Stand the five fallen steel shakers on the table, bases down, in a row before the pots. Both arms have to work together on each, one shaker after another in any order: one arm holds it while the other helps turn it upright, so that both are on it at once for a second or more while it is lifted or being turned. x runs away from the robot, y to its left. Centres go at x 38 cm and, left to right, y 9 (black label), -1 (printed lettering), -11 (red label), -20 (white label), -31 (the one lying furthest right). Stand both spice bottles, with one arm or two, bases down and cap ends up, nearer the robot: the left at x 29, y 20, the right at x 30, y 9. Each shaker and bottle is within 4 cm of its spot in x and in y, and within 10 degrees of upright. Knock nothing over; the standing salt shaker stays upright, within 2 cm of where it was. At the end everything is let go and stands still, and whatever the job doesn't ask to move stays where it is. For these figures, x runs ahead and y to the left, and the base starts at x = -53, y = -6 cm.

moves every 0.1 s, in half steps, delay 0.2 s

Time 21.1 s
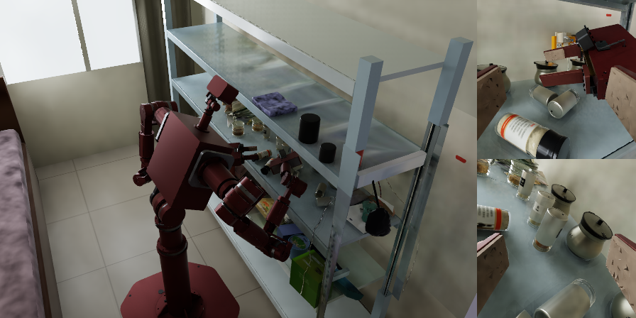C535 R561789667508518598583444503063e531821546 L527784668600491500500499400063e397824685 E500542

R489478382511480435500 L572516510495484529500
R489478387510484437500 L601526515496476541500
R492484418509490455500e494492415 L614524513491474545500e689472447
R496492445506492473500e485498453 L617522516488472546500e722452515
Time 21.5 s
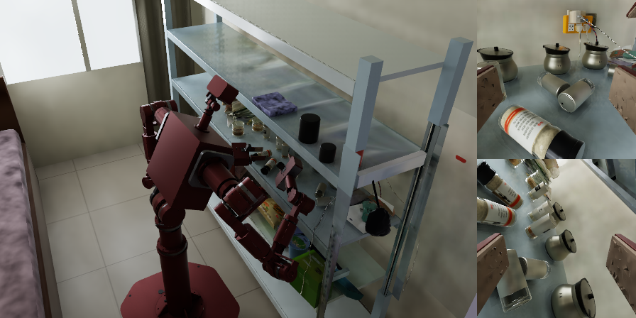C535 R559782642500507600543410507063e535822522 L541790671598513512512500401068e417823682 E500542

R498496474502496488500 L614516517490474543500
R499500493 L612514520491474541500
L581506515494482531500e661390588
L554498514498488520500e598412558
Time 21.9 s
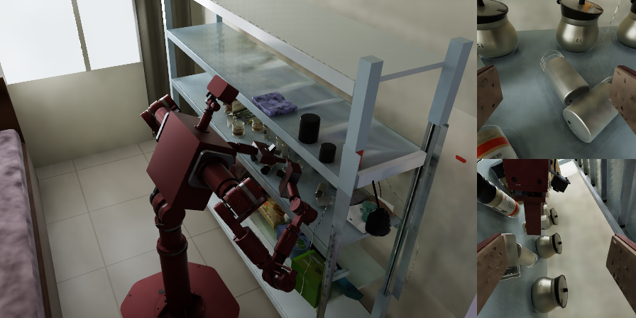C535 R558782635497506600531405506063e534821511 L566797674584547527532498405068e456811685 E500542

L527500505500494509500
Re495504509 L507496504
Re495504509
hold
